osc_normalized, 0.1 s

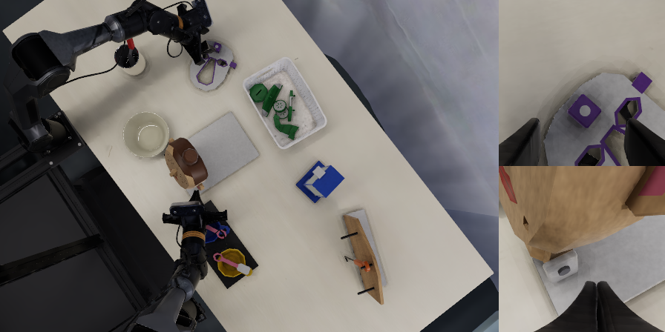R 219 -72 67, 41 61 -68, 83 -55 0, 0. L 494 246 80, 46 -24 -85, -31 -94 10, 49. Camera 348 -131 1175, 3 3 -100, 80 -60 0

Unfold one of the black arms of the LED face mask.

[0.000, 0.000, 0.000, 0.000, 0.000, 0.000, 1.00, 0.000, 0.009, -0.003, -0.013, -0.032, -0.110, -0.01]
